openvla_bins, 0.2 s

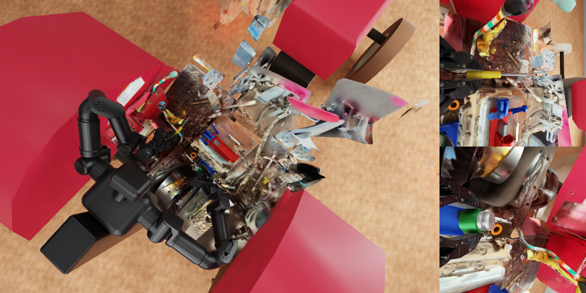R -137 144 1498, -40 -47 79, 50 -83 -24, 48. L -263 -70 1354, 44 -40 80, 76 64 -10, 16. Camera 1586, 0 -15 -99

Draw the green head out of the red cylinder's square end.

129 127 128 118 118 145 89 128 128 128 128 128 128 0
